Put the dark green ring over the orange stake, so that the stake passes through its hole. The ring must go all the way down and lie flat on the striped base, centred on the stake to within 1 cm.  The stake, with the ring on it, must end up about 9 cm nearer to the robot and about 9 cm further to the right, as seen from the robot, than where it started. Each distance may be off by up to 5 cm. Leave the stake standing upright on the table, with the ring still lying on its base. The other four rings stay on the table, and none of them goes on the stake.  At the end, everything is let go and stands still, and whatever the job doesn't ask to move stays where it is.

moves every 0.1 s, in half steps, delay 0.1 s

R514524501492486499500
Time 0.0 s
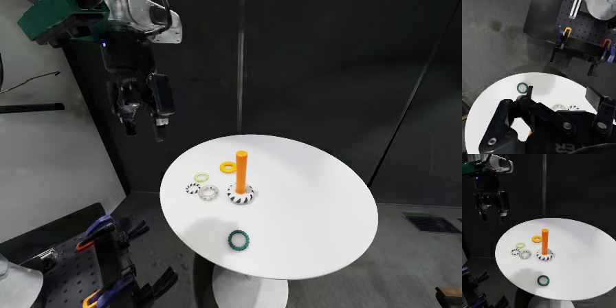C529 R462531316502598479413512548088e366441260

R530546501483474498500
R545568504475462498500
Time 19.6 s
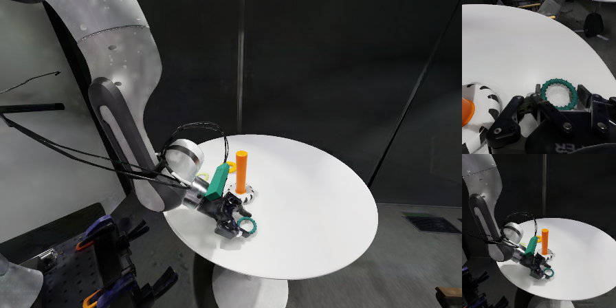C529 R518604328582556487484501401065e430460311

R480326504
R474322503
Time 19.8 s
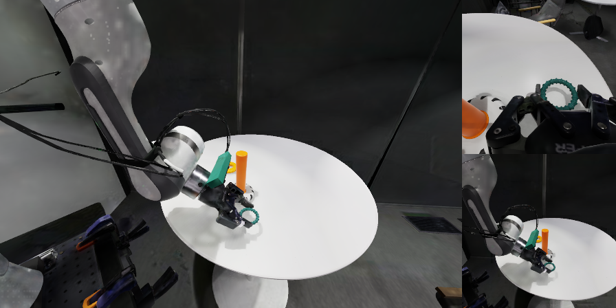C529 R519596329582556487483501401065e426456308

R468326509499502506490
R465334514499500506490
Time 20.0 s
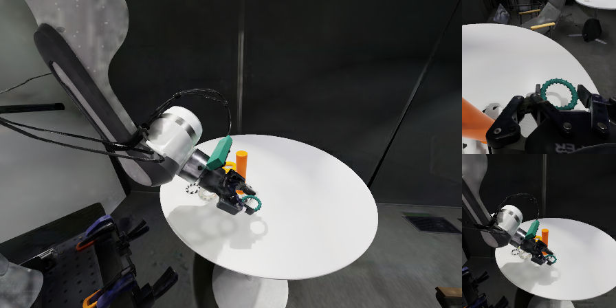C529 R520581330582556486483501402065e418448302

R464350538499500506490
R463364562499498506490
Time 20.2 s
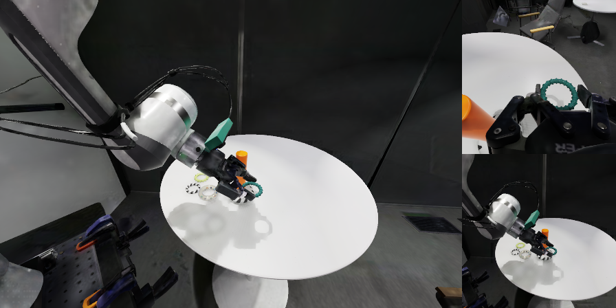C529 R520572331582556486482501402065e412445298

R463408583499498506490
R463446596499498506490
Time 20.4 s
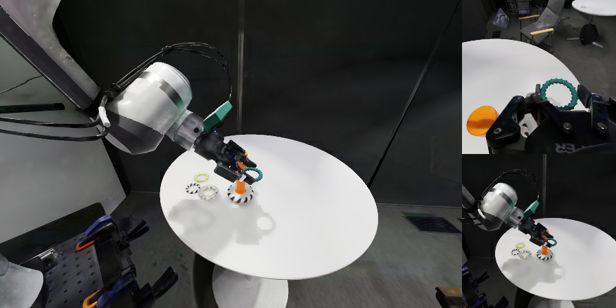C529 R518560337581556486482501402065e406442294

R471476597
R480494592
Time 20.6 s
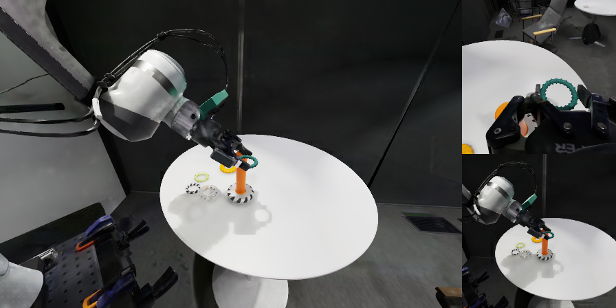C529 R516558343581557487483502402065e404441294

R488504583
R495510572
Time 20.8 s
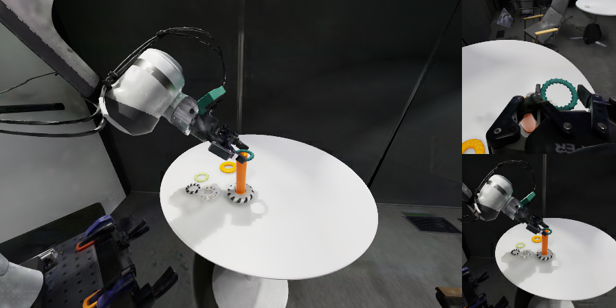C529 R514557351581557487483502402065e404442296

R499512561
R500510550
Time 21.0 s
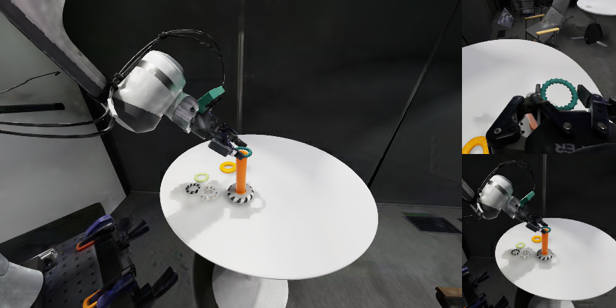C529 R514557354581557487483502402065e405442298

R501508541
R498508535
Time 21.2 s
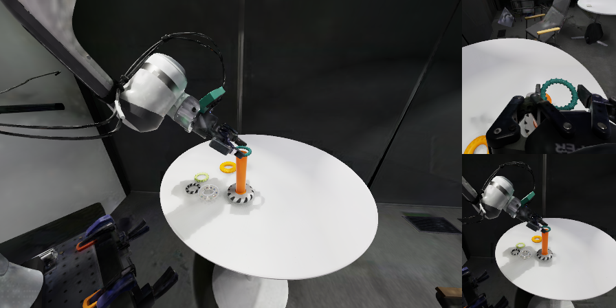C529 R514558358581557487483502402065e406443300

R497506531
R496506529
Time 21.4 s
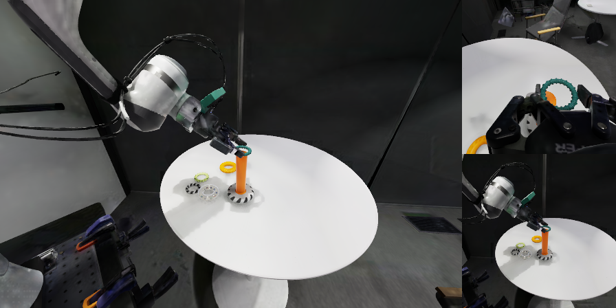C529 R514559359581557487483502402065e407444301

R496506529
R496506529
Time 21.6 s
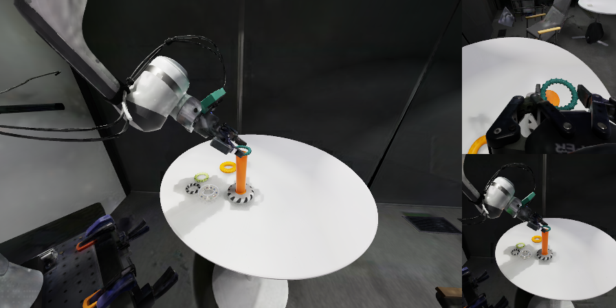C529 R514559360581557487483502402065e407444302

R495504525
R495502519
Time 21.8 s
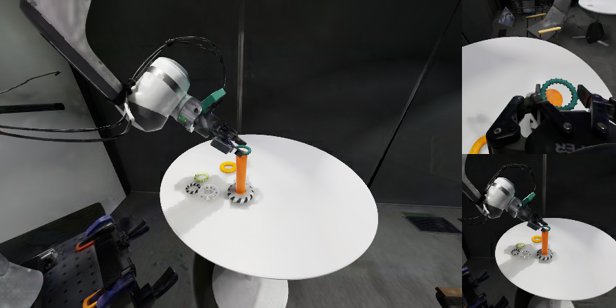C529 R514560362581557487483502402065e408445303

R496500514
R496498511
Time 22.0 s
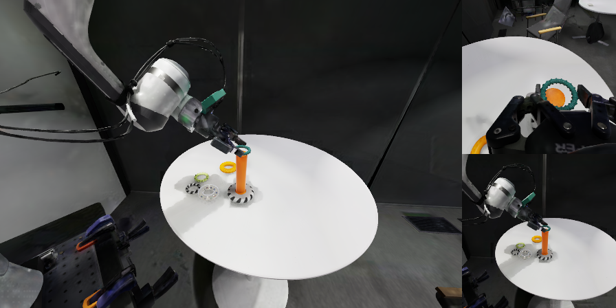C529 R514560362581557487483501401065e408445303

R495498509
R495498509
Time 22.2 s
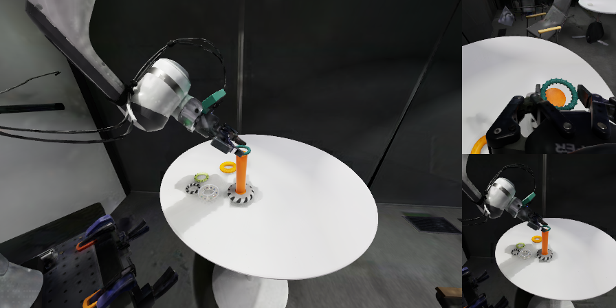C529 R514560363581557486483501402065e408445303

R497498505
hold
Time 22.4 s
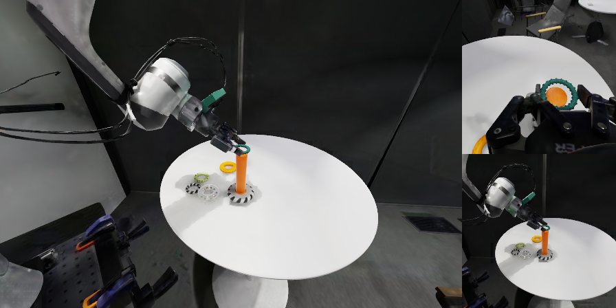C529 R514560364581557486483501402065e408445304

hold
hold
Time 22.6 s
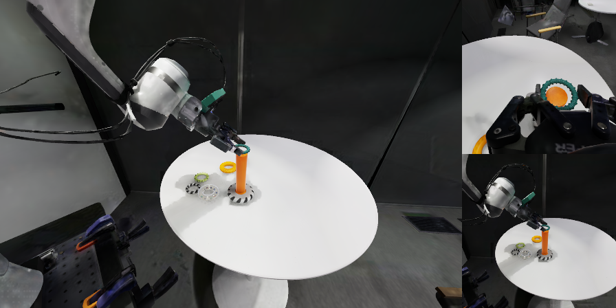C529 R513560364581557486483501402065e408445304

R503500500
R505500503
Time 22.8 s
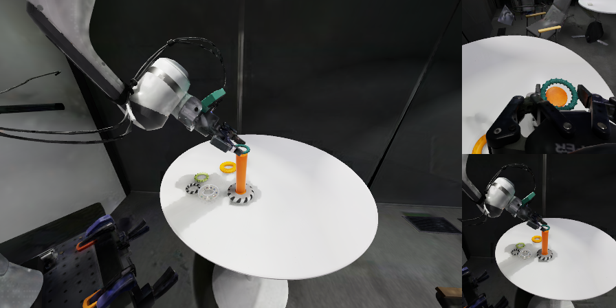C529 R514560364581558486482500402065e408445304

R505504503
R504508505
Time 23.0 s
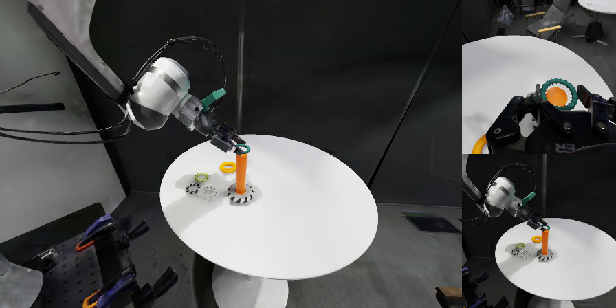C529 R514560364581558486482500402065e408445304

R503512503
R503514503
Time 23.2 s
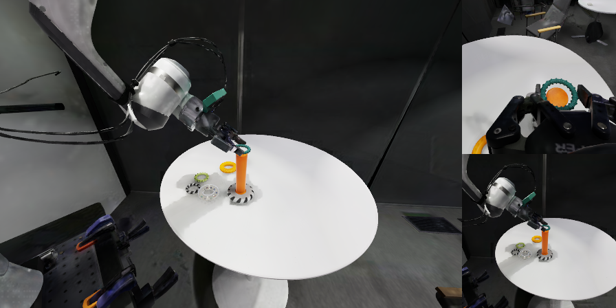C529 R514560364580558486482500402065e409445304

R503514503
R503514503
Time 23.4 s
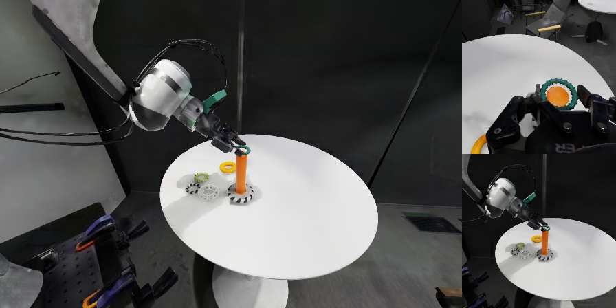C529 R514561364580558485482500402065e409446305

R503514503
R503514503
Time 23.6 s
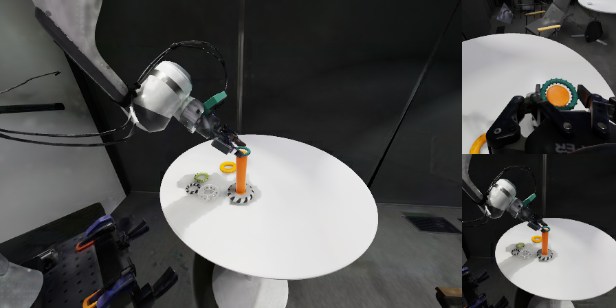C529 R514562364580558485482499402065e410446305

R503514503
R503514503
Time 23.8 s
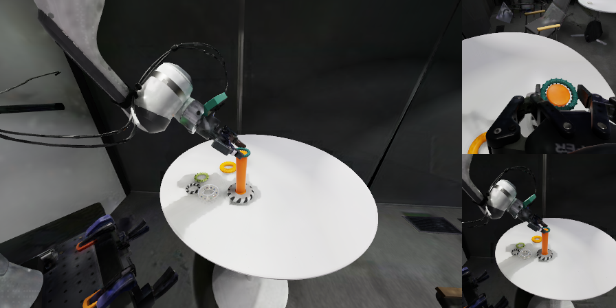C529 R514564364580558485482499402065e410447306

R501514504
R502514506
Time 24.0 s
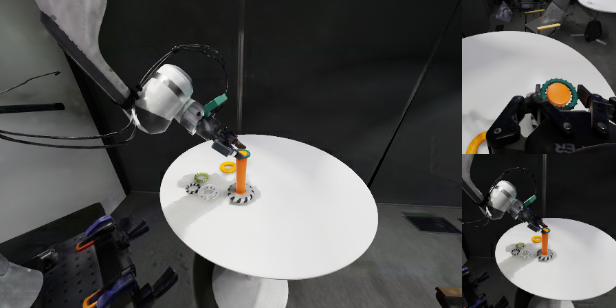C529 R514565364579559484482498402065e410447306

R502520506
R504526507505498496490
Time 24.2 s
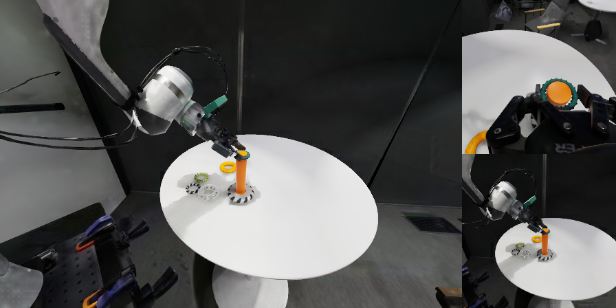C529 R514566364579559484482498402065e411447307

R506542510505498496490
R507556512505498496490
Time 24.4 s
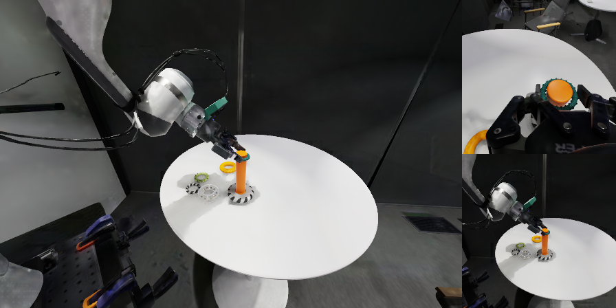C529 R514568364579559484482498402065e412448308

R509576514505500496490
R510590515505500496490
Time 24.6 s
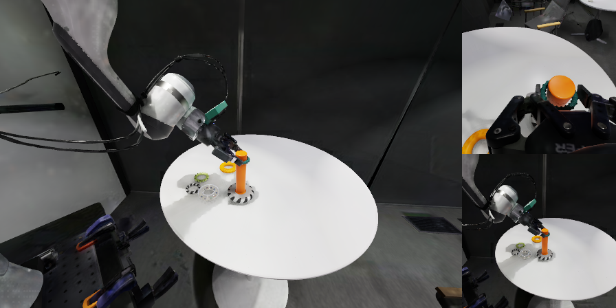C529 R514573364579559484483497402065e414450310

R509598514505500496490
R509602514506498495490
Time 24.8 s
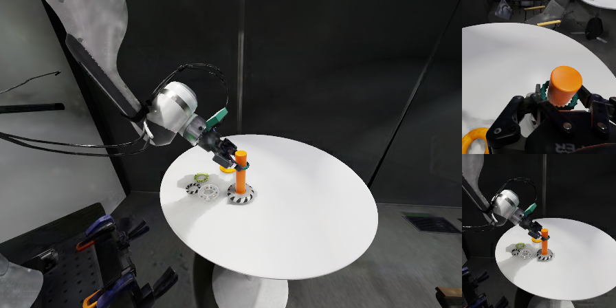C529 R514578364579559484482497402065e416452313

R509600511506498495490
R509600511506498495490
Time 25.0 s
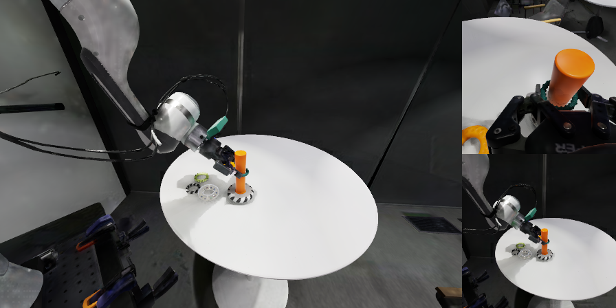C529 R514585365579559484482497402065e419456316

R508590509506500498490
R506580508507500496490
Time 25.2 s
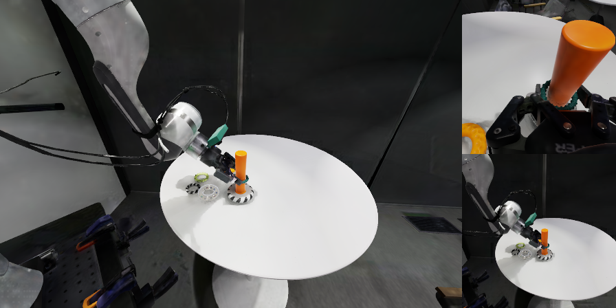C529 R514594364579559484482497402065e423461320

R505562503507498496490
R503546497506498495490
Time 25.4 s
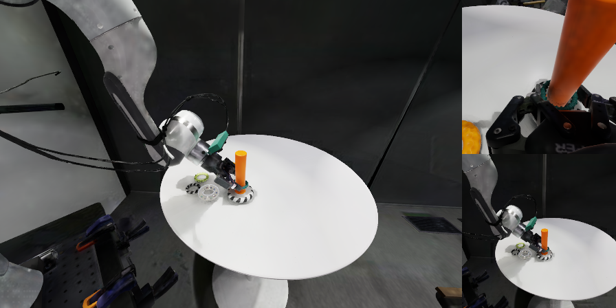C529 R514599364579559484482497402065e424463322

R503526487506498495490
R502510480506498495490
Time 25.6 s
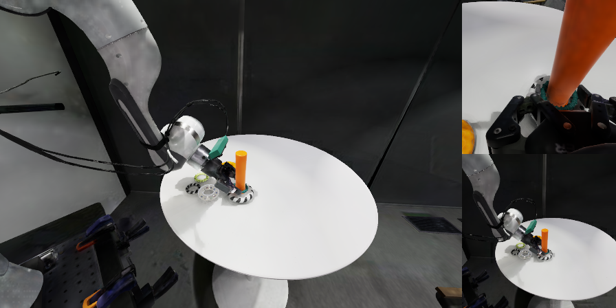C529 R514603364579559484482497402065e426466324

R502500465506498498490
R499496446506500498490
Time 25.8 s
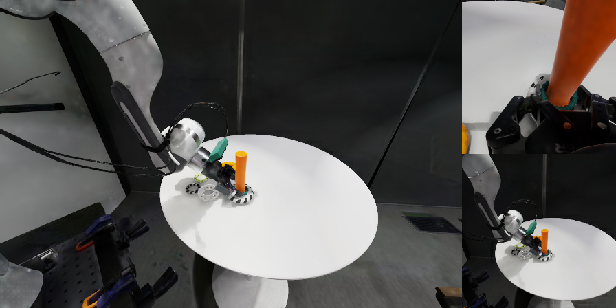C529 R514604362580558484482497402065e426466324

R494496424507500499490
R488496408507500499490
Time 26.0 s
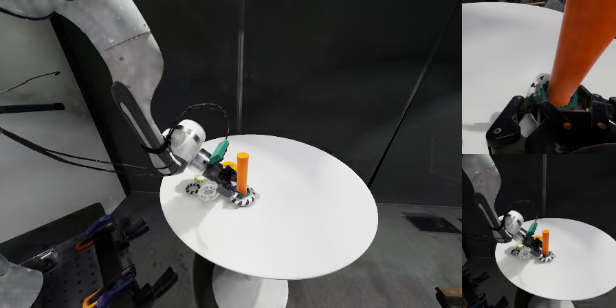C529 R516604359580557484482497402065e427466324

R484496396507500502490
R478496396507500505490
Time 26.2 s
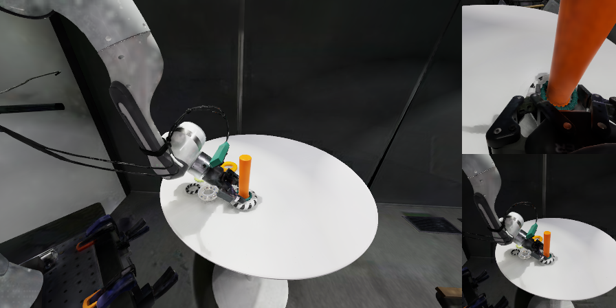C529 R517604354581556484482498402065e427466323

R475496414507500505490
R472498427508498506490
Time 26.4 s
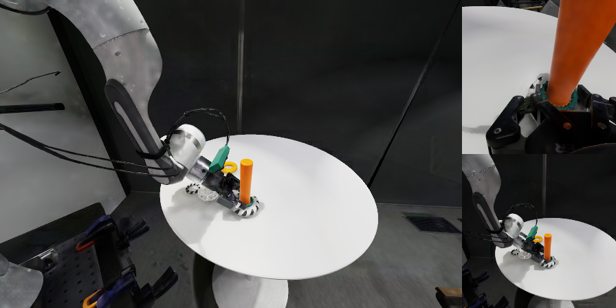C529 R517604347582555484482497402065e427464321

R471498441508498506490
R472498448508498506490
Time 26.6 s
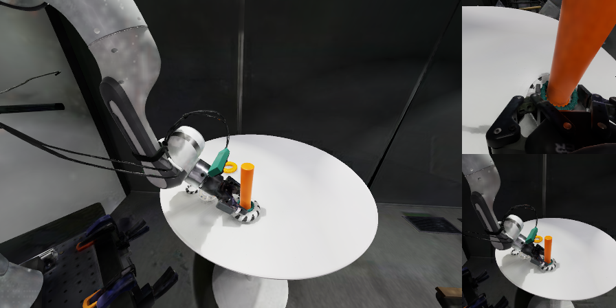C529 R517604343582555484482497402065e427463319

R473498452508500506490
R475498461508500506490
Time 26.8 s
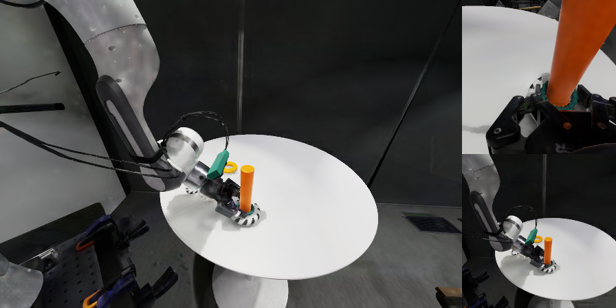C529 R517604339582555484482497402065e427462318

R476498465508500506490
R476500468508498506490
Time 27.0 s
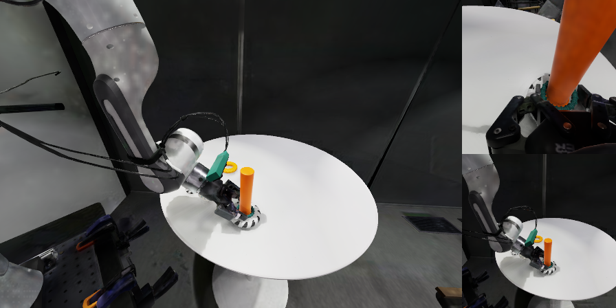C529 R517604338582555483482497402065e427462318

R476500468508498506490
R476500465508500506490
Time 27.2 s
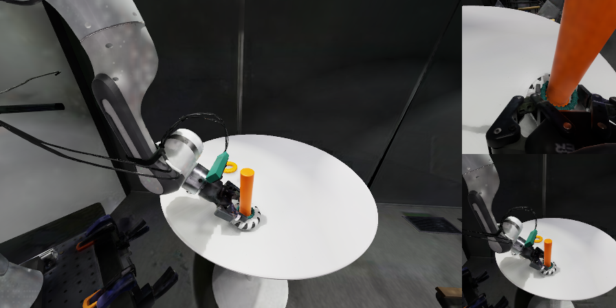C529 R517604336582555484483497402065e428462317

R476500465508500506490
R476500471508500506490
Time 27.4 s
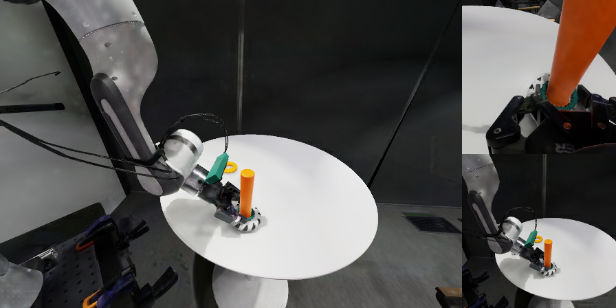C529 R517604334582555484482497402065e428462317

R476500478508500506490
R477500482508500506490
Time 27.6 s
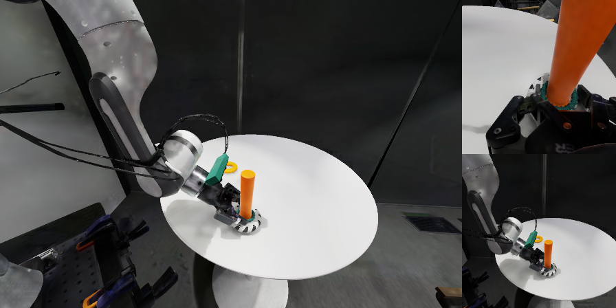C529 R517604334582555484482497402065e428462317

R477500485508500506490
R477500485508500506490
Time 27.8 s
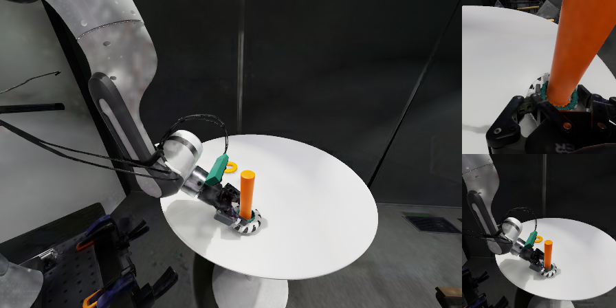C529 R517604333582555484482497402065e428461316

R477500485508500506490
R477500485508500506490
R477500485508500506490
R478498487508498506490
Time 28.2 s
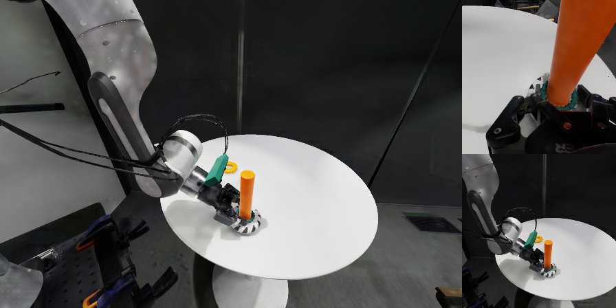C529 R516604333581556484482498402065e428461316

R484498490505498503490
R491498495
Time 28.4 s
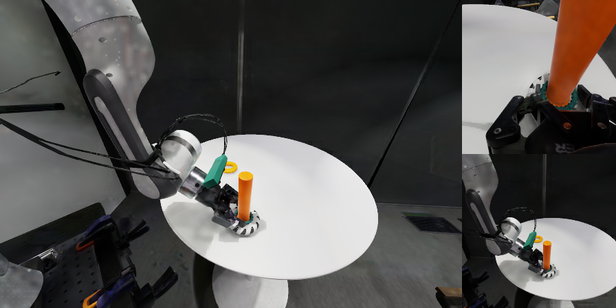C529 R515604332581557485483499402065e427460315

R497498503
R498498507
